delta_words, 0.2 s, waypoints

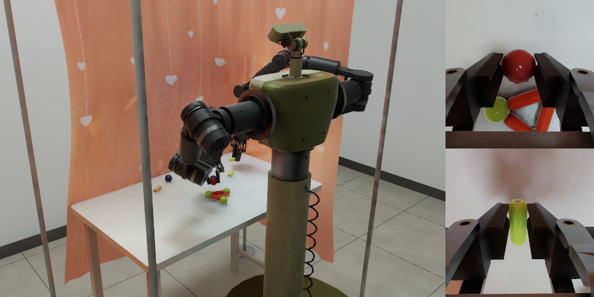R 67 799 2064, -17 98 -2, 49 6 -87, 17. L -42 805 1800, 11 97 23, 99 -13 8, 31. Camera 863, 0 34 94, 100 0 0

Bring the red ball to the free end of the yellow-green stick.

R right 1 down 2 away 1 tipaway 0 close 10 L right 3 down 27 near 1 tipnear 1 close 5
